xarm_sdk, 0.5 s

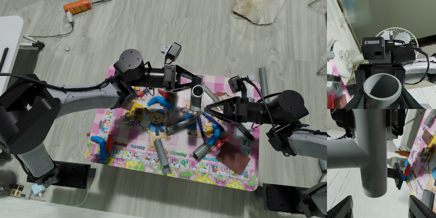R 227 -86 170, 1 100 -2, 21 -3 -98, 57. L 299 -38 192, 0 -100 0, -23 0 97, 30. Camera 53 2 726, 28 8 -96, 10 -99 -5
right.set_servo_cartesian([227.3, -85.9, 170.1, -91.4, -12.1, -0.3])
right.set_gripper_position(491)
left.set_servo_cartesian([298.6, -38.4, 192.1, 90.3, -13.5, -0.1])
left.set_gripper_position(261)

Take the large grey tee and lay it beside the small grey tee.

right.set_servo_cartesian([228.2, -85.2, 175.1, -90.5, -13.5, -0.5])
right.set_gripper_position(497)
left.set_gripper_position(8)
